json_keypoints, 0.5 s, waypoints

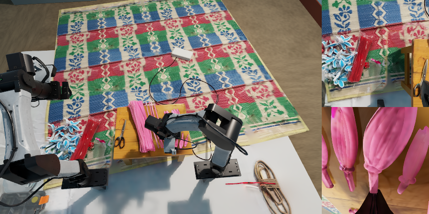R 193 -116 278, 31 -21 -93, 12 98 -18, 2. L 279 355 573, 46 0 -89, 1 -100 0, 98. Camera -174 -44 1186, 51 -2 -86, -7 -100 -1
{"right": {"points": [156.5, -91.1, 389.5, 191.8, -126.7, 279.9, 194.5, -104.8, 275.9]}, "left": {"points": [223.2, 354.7, 679.5, 279.3, 296.0, 573.2, 278.0, 414.2, 573.0]}}

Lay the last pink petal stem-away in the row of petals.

{"right": {"points": [157.1, -90.5, 382.2, 193.7, -126.7, 273.3, 195.7, -107.2, 269.3]}, "left": {"points": [223.3, 354.8, 679.6, 279.3, 296.1, 573.3, 278.1, 414.3, 573.1]}}
